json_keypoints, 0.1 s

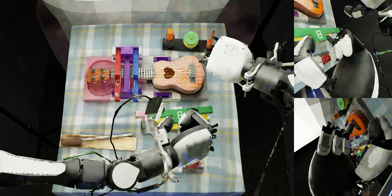R 511 -192 120, 7 9 -99, -59 -80 -12, 40, tips 41 108 71, 45 46 83, 26 79 3, 39 82 -12, 57 74 -22. L 371 -69 107, 60 5 -80, 10 -99 1, 35, tips 23 -103 81, 24 -46 86, 19 -76 14, 35 -76 4, 52 -75 -7. Camera 151 -9 869, 34 3 -94, 1 -100 -3
{"right": {"points": [502.1, -202.5, 239.1, 528.5, -167.6, 123.3, 493.1, -215.9, 116.4], "thumb": [40.5, 107.6, 71.3], "index": [44.8, 45.7, 83.3], "middle": [25.8, 79.3, 3.4], "ring": [39.1, 81.9, -12.1], "little": [56.7, 73.7, -21.6]}, "left": {"points": [299.4, -75.0, 202.7, 373.8, -95.8, 106.9, 368.1, -41.4, 106.3], "thumb": [22.8, -102.7, 81.1], "index": [23.6, -46.0, 86.2], "middle": [18.7, -76.0, 14.2], "ring": [35.1, -75.6, 3.7], "little": [51.8, -74.8, -7.0]}}

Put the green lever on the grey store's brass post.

{"right": {"points": [502.1, -202.5, 239.1, 530.2, -165.3, 123.7, 491.4, -218.1, 116.1], "thumb": [40.6, 107.0, 71.2], "index": [44.8, 46.0, 83.3]}, "left": {"points": [299.1, -75.6, 197.2, 371.9, -78.1, 101.4, 369.8, -58.2, 101.3], "thumb": [22.8, -103.0, 81.2], "index": [23.6, -45.9, 86.3]}}
